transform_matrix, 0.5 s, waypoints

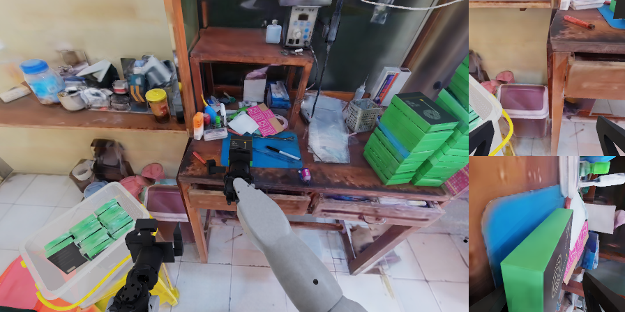R 709 28 36, 93 -5 -37, 37 -2 93, 58. L 453 249 26, 94 0 -34, 0 -100 0, 89. Base. Camera 158 58 629, 68 -1 -73, -1 -100 1
right matrix: 0.051 0.371 0.927 0.709 0.999 -0.018 -0.048 0.028 -0.001 0.928 -0.372 0.036; gripper: 0.058
left matrix: 0.336 0.003 0.942 0.453 -0.002 -1.000 0.004 0.249 0.942 -0.004 -0.336 0.026; gripper: 0.089
base: 0.000 0.000 0.000

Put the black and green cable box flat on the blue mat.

right matrix: 0.050 0.447 0.893 0.700 0.999 -0.022 -0.045 0.031 -0.001 0.895 -0.447 0.043; gripper: 0.061
left matrix: 0.337 0.003 0.942 0.453 -0.002 -1.000 0.004 0.249 0.942 -0.004 -0.337 0.026
